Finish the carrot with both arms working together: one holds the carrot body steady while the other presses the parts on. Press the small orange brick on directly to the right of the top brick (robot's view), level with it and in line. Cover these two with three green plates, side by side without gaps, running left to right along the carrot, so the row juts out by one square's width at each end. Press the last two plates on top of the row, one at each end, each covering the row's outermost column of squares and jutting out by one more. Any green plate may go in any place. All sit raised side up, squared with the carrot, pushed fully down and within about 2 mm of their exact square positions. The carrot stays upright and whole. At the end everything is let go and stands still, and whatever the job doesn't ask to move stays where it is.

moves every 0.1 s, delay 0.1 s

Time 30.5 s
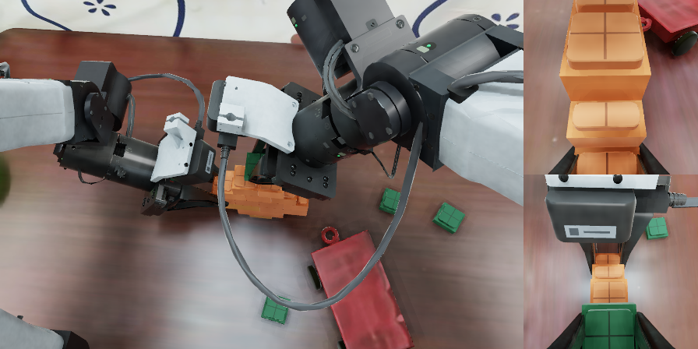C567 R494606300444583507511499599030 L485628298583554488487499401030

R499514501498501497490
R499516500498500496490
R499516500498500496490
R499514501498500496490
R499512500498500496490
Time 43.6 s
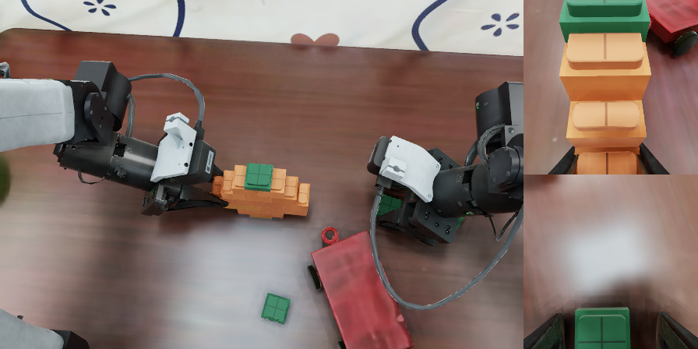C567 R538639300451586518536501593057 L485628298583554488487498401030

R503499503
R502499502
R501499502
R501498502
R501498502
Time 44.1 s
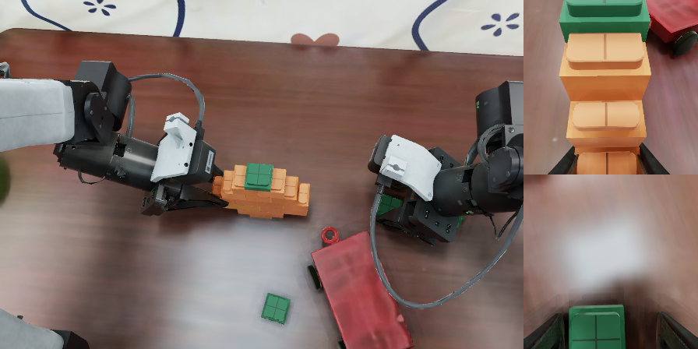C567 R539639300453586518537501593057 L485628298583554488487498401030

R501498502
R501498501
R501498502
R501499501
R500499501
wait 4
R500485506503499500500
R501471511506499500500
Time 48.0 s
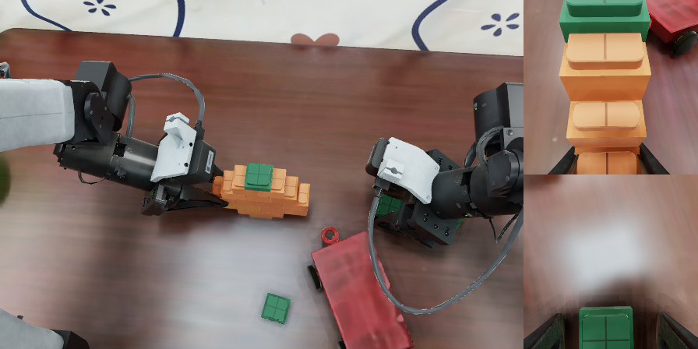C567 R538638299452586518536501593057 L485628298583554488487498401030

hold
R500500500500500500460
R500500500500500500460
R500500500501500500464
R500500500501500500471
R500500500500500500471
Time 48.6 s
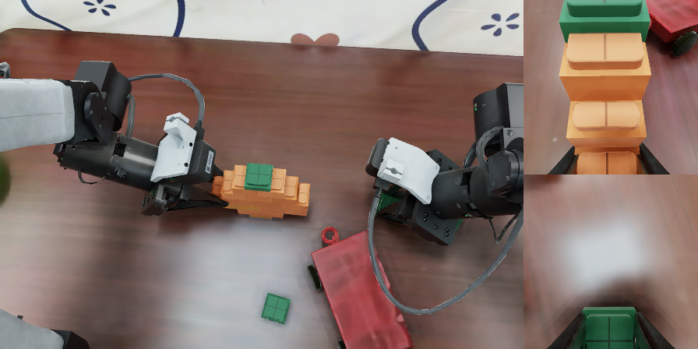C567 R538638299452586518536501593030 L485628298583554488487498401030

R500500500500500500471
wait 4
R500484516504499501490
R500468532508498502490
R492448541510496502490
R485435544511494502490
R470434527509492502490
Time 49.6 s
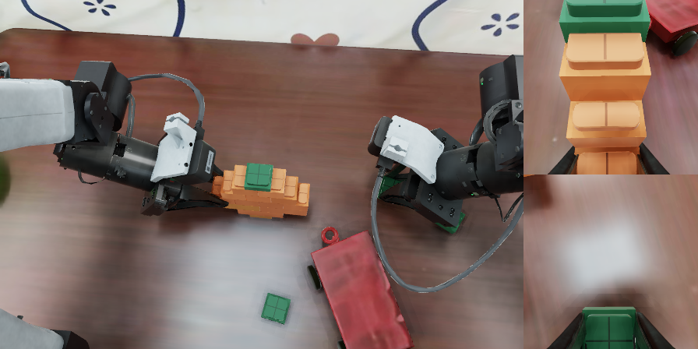C567 R536629305452586517533500594030 L485628298583554488487498401030

R461434516510491502490
R454439504508491503490
R452444498507493503490
R451449494505494502490
R451451493504494502490
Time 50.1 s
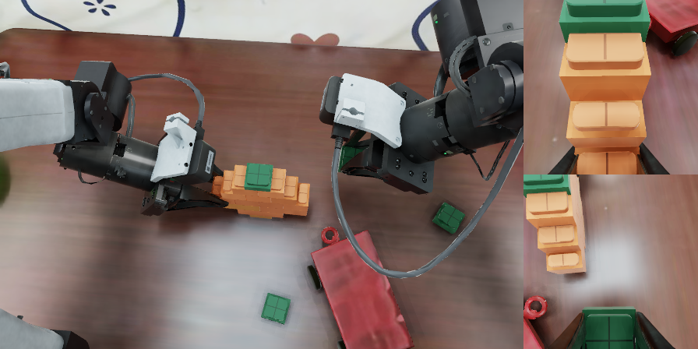C567 R517610303447584511516497599030 L485628298583554488487498401030

R455466499503495502490
R461480503503497501490
R468492505501498500490
R475496508501499500490
R487498508501501500490
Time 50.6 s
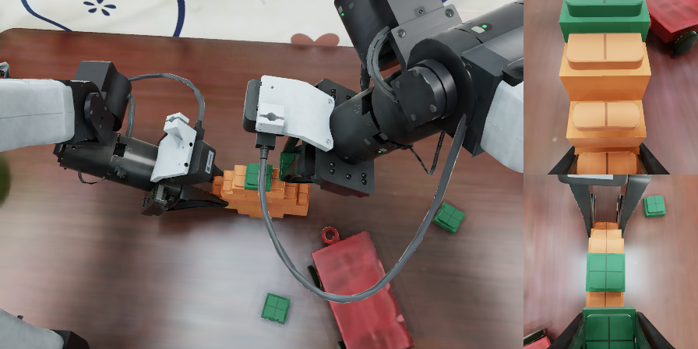C567 R501606299447584505506499600030 L485628298583554488487498401030

R496499507501502499490
R500500506
R501502504501502499490
R501504502500502498490
R502507500499501498490
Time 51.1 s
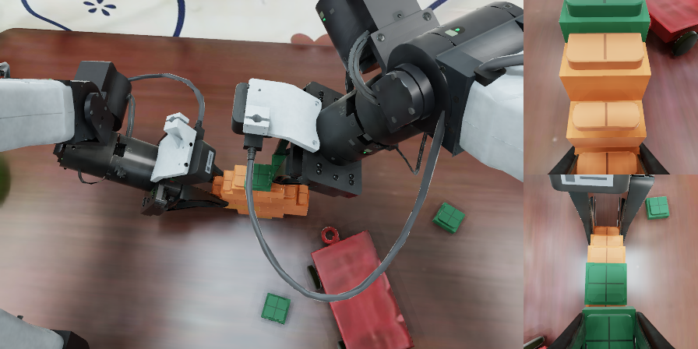C567 R500607299448585505508499600030 L485628298583554488487498401030

R503507500499501498490
R503508500498501498490
R502506501
R502504502
R502502502
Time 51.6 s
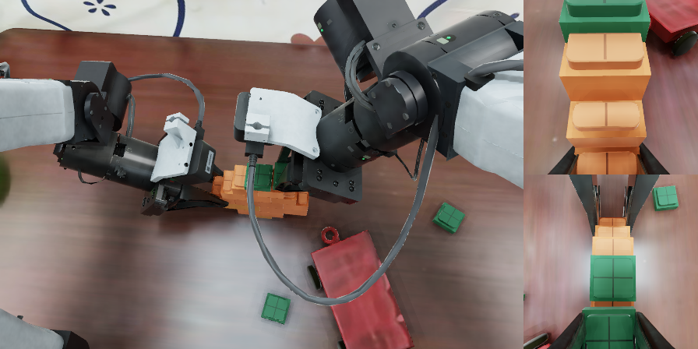C567 R501609298449586502508502600030 L485628298583554488487498401030

R501501503
R501500504
R501500504
R501500504
R501500504
R500499503
R500499502
R500498502
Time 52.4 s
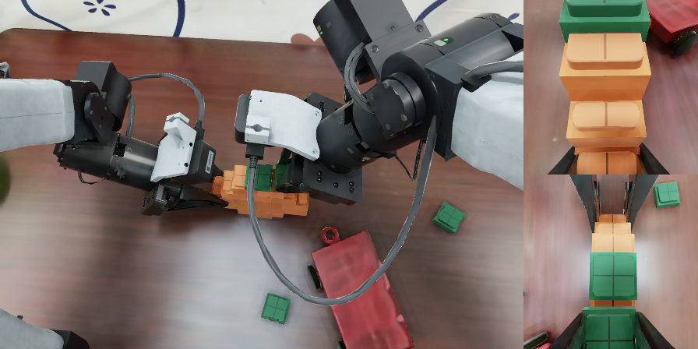C567 R501610299450586503508502600030 L485628298583554488487498401030

R500499502
R499498501
R499498501
R499498501
R500498501
R500498501
R499498501
R499498501
R499498501
R500498501
R500498501
R499499501
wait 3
R500502501
R501505502500501500490
R500505501
R499507498
R499507498
R499507497
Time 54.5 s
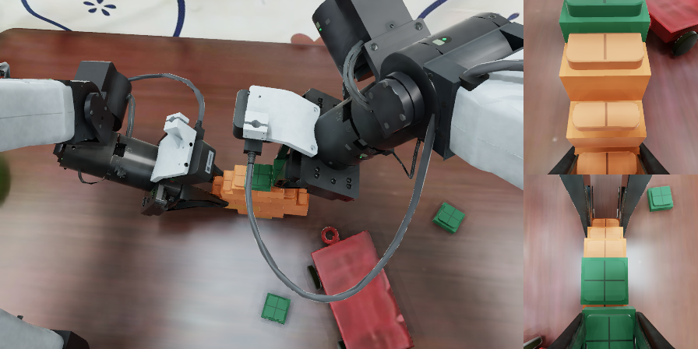C567 R500610300449586505509500600030 L485628298583554488487498401030

R500507497
R500506497
R501506496
R501506496
R501505496
R501505496
R501505496
R501505496
R501505496
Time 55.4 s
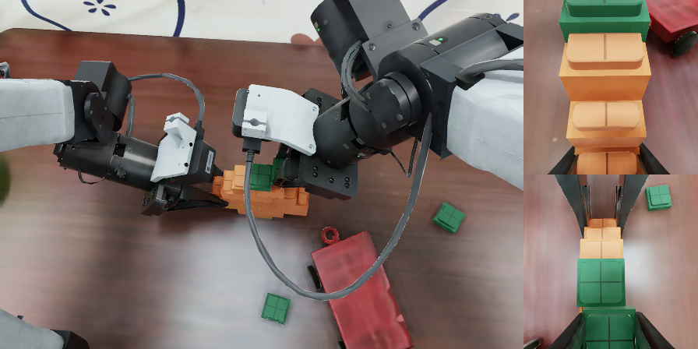C567 R500611300449586504510501600030 L485628298583554488487498401030

R501504497
R500502498
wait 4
R501504496499500499490
R501508493498500498490
R502509490496499498490
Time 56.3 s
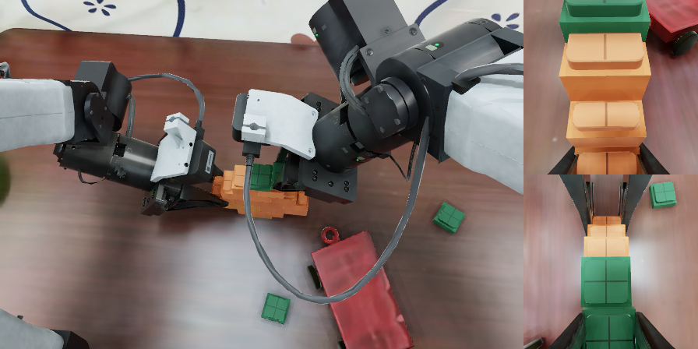C567 R500611299449586504510501599030 L485628298583554488487499401030

R503510488495499497490
R506513485493499496490 L500501500
R508517482492499494490 L499502499
R510519492496500493490 L499502499499500501490
R512521501499502491490 L499503499
R512520491495501492490 L498503499
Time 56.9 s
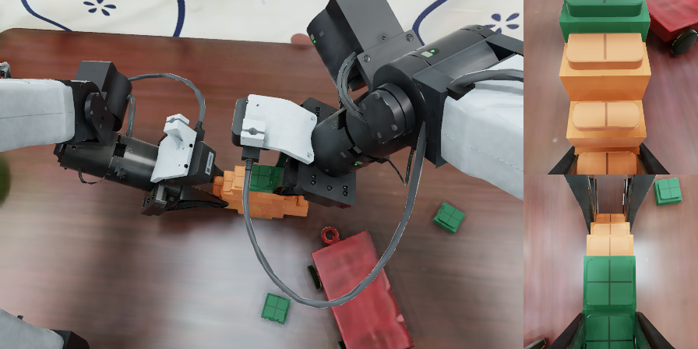C567 R500613299450587503510502599030 L485628298583554488486500401030

R512522480490499492490 L498504499
R512523478489499492490 L498504499
R509518485492499494490 L499503499
R508515490495500495490 L499502499
R507512494497500495490 L499502499
R506510496498500496490
R505509498499500497490 L499501500
R504507498
R503505500500500498490 L500500501500499500490
R501503501501500499490
R500501502501500500490
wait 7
R500501501501500500529
R500501501501500500529
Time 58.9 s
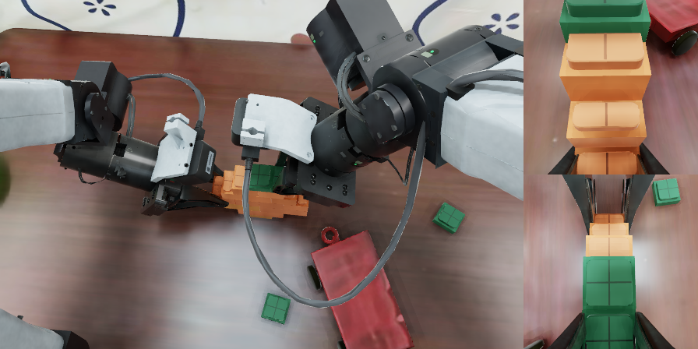C567 R500613299450586504510502599033 L485628298583554488487499401030

R501501500500500500523
hold
hold
hold
R503478506504500502500
R505458510508501505500
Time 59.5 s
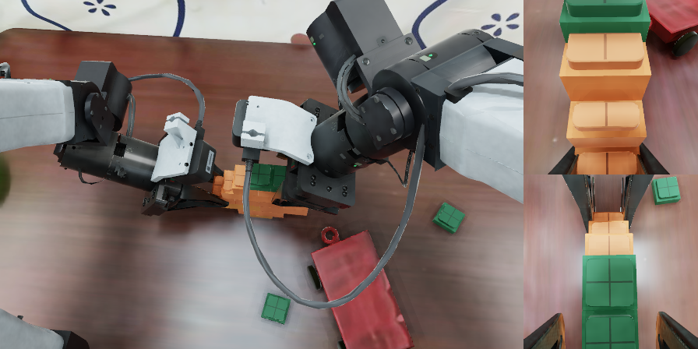C567 R501614298451587503510503599057 L485628298584554488487498401030

R508448511510501506500
R510443512511501507500
R520465505507503505500
R527486500504505503500
R526497497502505502500
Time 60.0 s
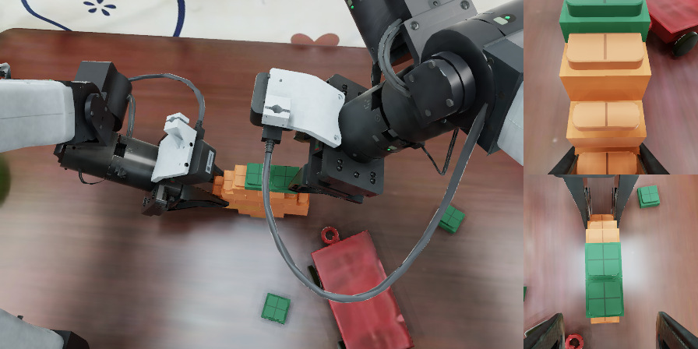C567 R509602300449585511516497599057 L485628298584554488487499401030

R530506494501506501500
R534509496502508502500
R531506498503508502500
R530505499504508503500
R532507499504508502500
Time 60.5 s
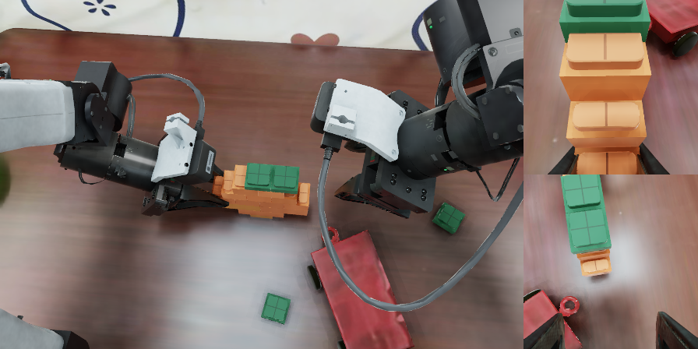C567 R523608298451586517529498596057 L485628298584554488487499401030

R536510497503508502500
R536510498503508502500
R537511498504508502500
R536510498504508501500
R535512497503507501500
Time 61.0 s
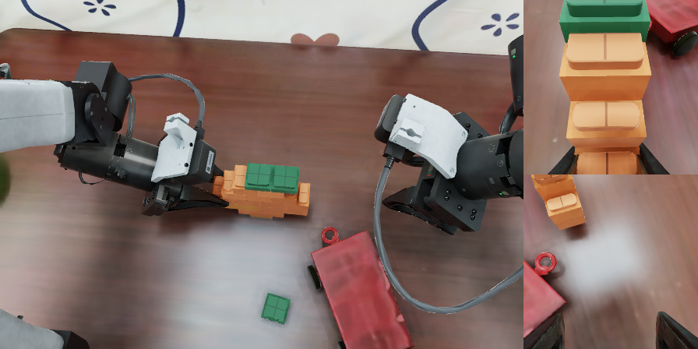C567 R540615297455586524544498590057 L485628298584554489487499401030

R534514498503507501500
R534517498502507502500
R523512498501504502500
R522510498501504502500
R523508499503504501500
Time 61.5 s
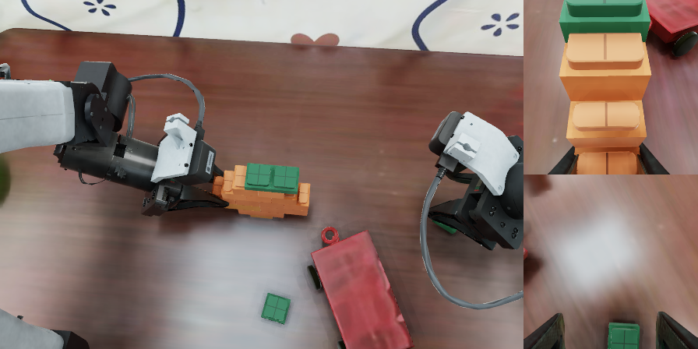C567 R552621296458586528553499584057 L485628298584554489487499401030

R524509498503505501500
R520508498502503501500
R516505499502502501500
R510503500503501501500
R504504500502500501500
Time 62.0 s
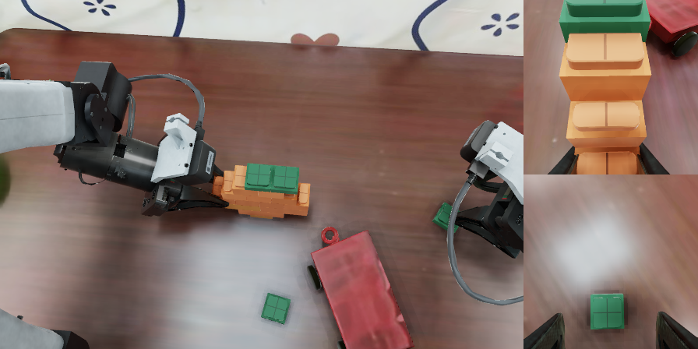C567 R561624295460586531559498580057 L485628298584554489487499401030

R499505499
R497507499500499502500
R496507499
R496507499499499502500
R496507498
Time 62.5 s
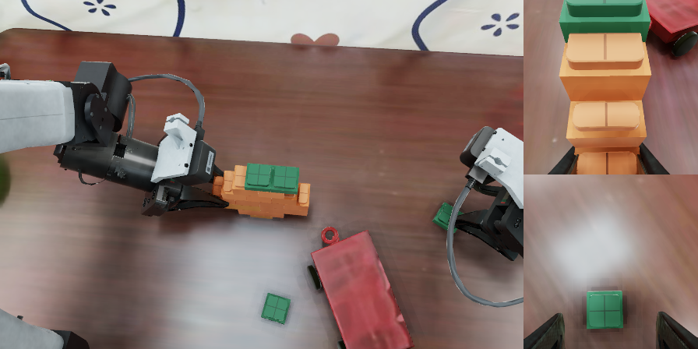C567 R561627295460587530559500581057 L485628298584554489487499401030

R497505499
R497502499
R497500500
R498499500
R498499500
R498499500
R498499500
R498499501
R498499501
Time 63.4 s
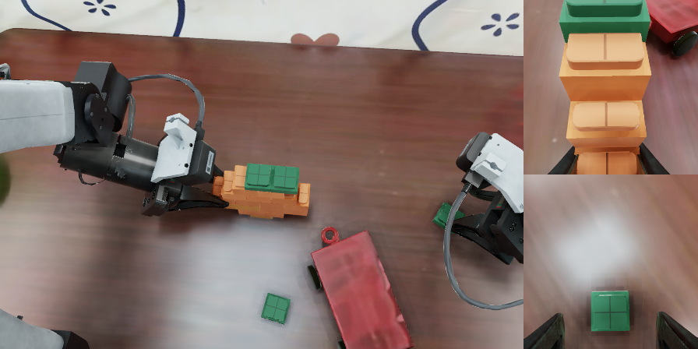C567 R560629294459586529559501581057 L485628298584554489487499401030

hold
hold
hold
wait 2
R496511496497499501500
R493520493495499502500
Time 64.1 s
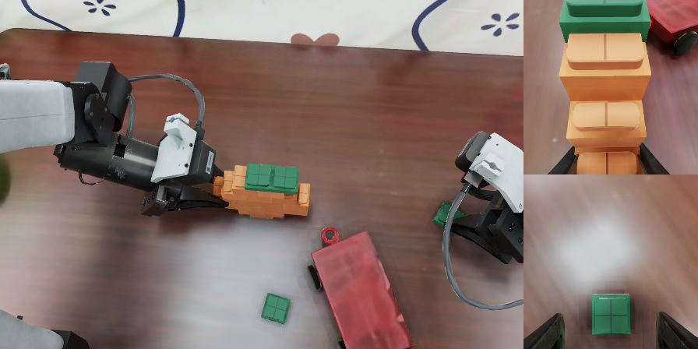C567 R559630294458586529558501581057 L485628298584554489487499401030

R491525489493499503500
R493524491494500502500
R496520496496501501500
R498518498497501501500
R499513497497501501500
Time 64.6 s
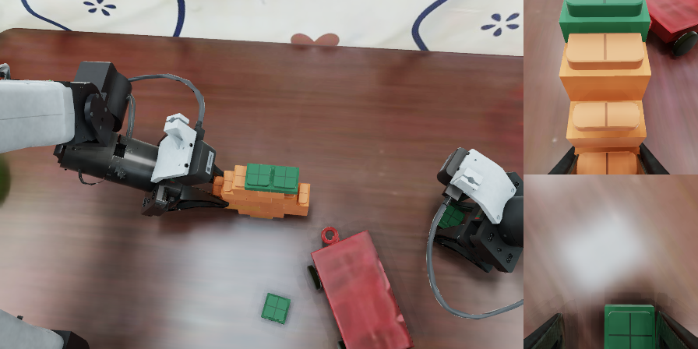C567 R557638293456586526557505582057 L485628298584554489487499401030

R501507499499501500500
R502502503
R504501504501501499500
R505500506502501499500
R506499507502502498500
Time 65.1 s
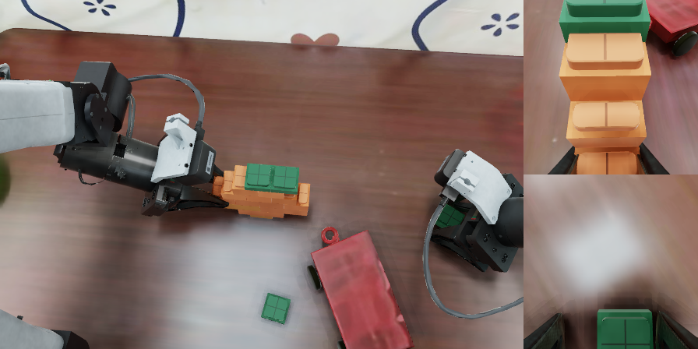C567 R557639294457586528558502582057 L485628298584554489487499401030

R505499505
R504500504
R504500503
R504500502
R503500502
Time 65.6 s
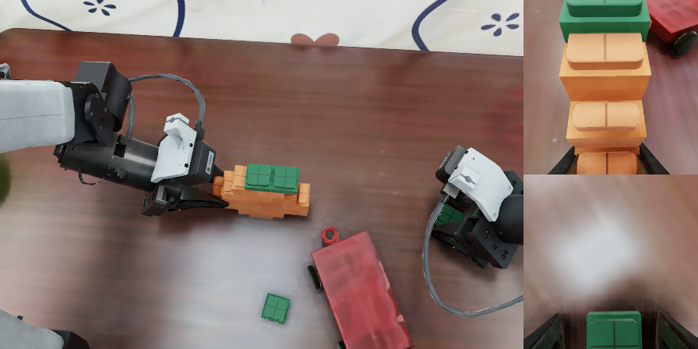C567 R558639295458586529558501581057 L485628298584554489487499401030

R503500502
R503500502
R503500502
R503500502
R503500502
R502499502
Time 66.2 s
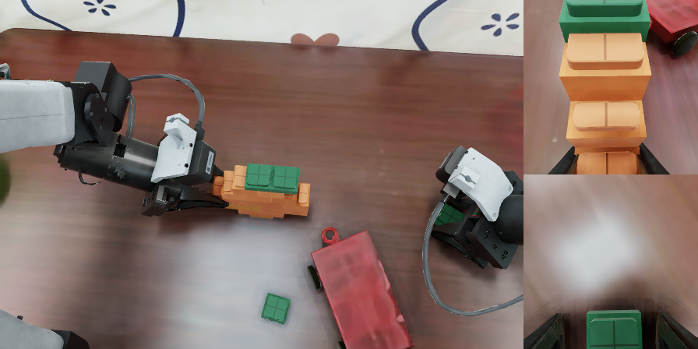C567 R558639295458586529559502581057 L485628298584554489487499401030

R502499503
R502498503
R502498502
R501499501
hold
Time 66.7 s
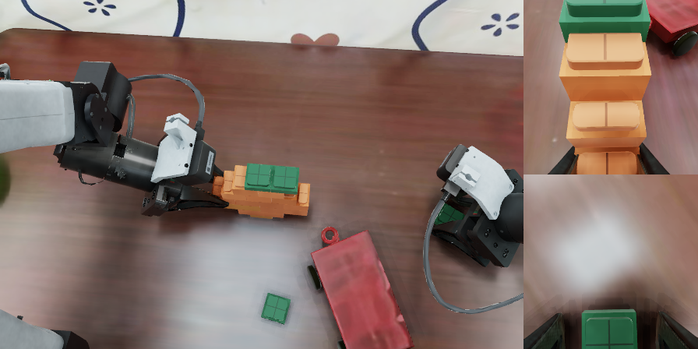C567 R558639295459586529559501581057 L485628298584554489487499401030

hold
R500499500501499500460
R500499500501499500460
R499500500501500500464
R499499500501499500471
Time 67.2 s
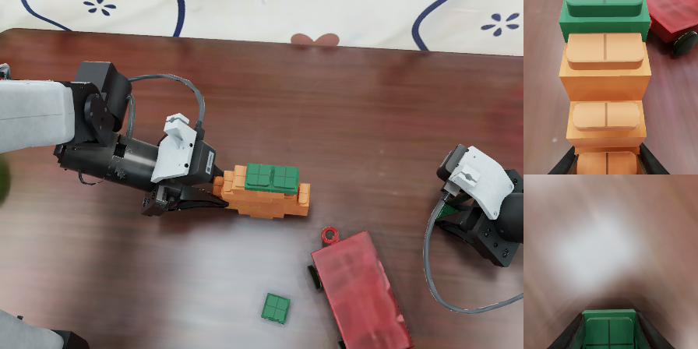C567 R559639295459586529559501581030 L485628298584554489487499401030

R499500500500500500471
R499500500500500500471
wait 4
R500481505503498499490
R500463510506496498490
R489448512507492497490
R476445510506489498490
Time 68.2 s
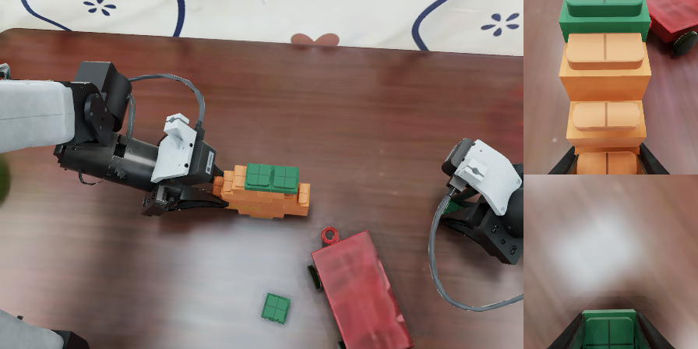C567 R556627297458586530555497584030 L485628298584554489487499401030

R461452506503487499490
R454459504502488500490
R455468504500490500490
R460473502499493500490
R465478502499495500490
